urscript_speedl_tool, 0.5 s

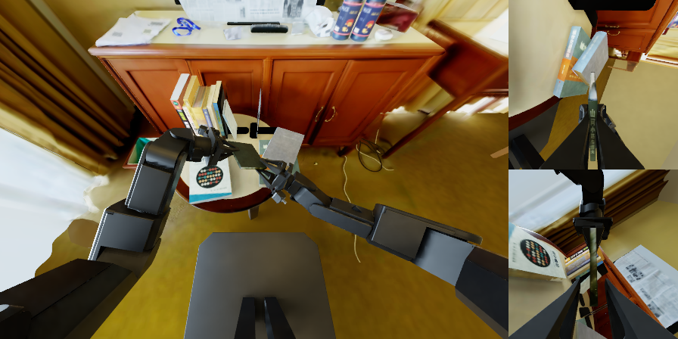R 25 403 245, -85 -23 47, 41 -85 34, 36. L -59 378 290, 82 50 28, 41 -85 33, 6. Base. Camera 565, 1 87 49, 100 -1 0

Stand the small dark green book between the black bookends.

speedl(in_tool([0.009, 0.011, -0.018, -0.02, 0.06, -0.02]), a=5) # right
rq_move(160) # right
speedl(in_tool([0.000, -0.001, 0.000, 0.00, 0.00, 0.00]), a=5) # left
rq_move(255) # left
set_base([0.000, 0.000, 0.000])
